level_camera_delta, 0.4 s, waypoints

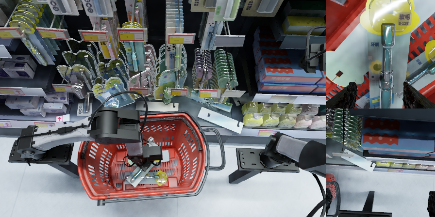R 428 486 381, 2 88 48, 100 -2 -1, 94. L -77 1086 256, 6 100 8, 77 1 -64, 49. Camera 1222, 1 90 44, 100 -2 0

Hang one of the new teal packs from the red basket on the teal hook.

R500500500 L513545501500501499501
